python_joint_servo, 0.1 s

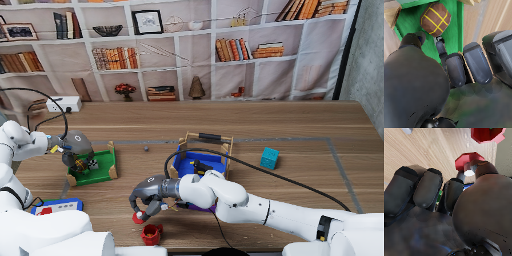R joints -25 -29 -71 -117 -42 -21 34, 364 197 99, -13 22 -97, -85 -52 -1, 13, tips -56 -152 228, -55 -175 228, -28 -136 138, -7 -141 132, 7 -152 120. L joints -2 55 62 -41 85 -53 32, 603 433 65, 19 27 -94, 83 -56 0, 23, tips -63 150 220, -63 182 219, -32 148 126, -15 158 120, 5 162 111. Camera -182 47 963, 73 -2 -68, -4 -100 -1
right.servo_j([-0.444, -0.504, -1.234, -2.040, -0.726, -0.366, 0.595])
right.gripper.move(0.013)
right.move_thumb(-0.056, -0.152, 0.228)
right.move_index(-0.055, -0.175, 0.228)
right.move_middle(-0.028, -0.136, 0.138)
right.move_ring(-0.007, -0.141, 0.132)
right.move_little(0.007, -0.152, 0.120)
left.servo_j([-0.029, 0.955, 1.085, -0.724, 1.483, -0.923, 0.566])
left.gripper.move(0.023)
left.move_thumb(-0.063, 0.150, 0.220)
left.move_index(-0.063, 0.182, 0.219)
left.move_middle(-0.032, 0.148, 0.126)
left.move_ring(-0.015, 0.158, 0.120)
left.move_little(0.005, 0.162, 0.111)

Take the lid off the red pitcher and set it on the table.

right.servo_j([-0.415, -0.438, -1.243, -1.944, -0.730, -0.364, 0.584])
right.gripper.move(0.011)
left.servo_j([-0.031, 0.998, 1.056, -0.769, 1.439, -0.951, 0.508])
left.gripper.move(0.026)
left.move_index(-0.062, 0.182, 0.219)
left.move_middle(-0.032, 0.148, 0.125)
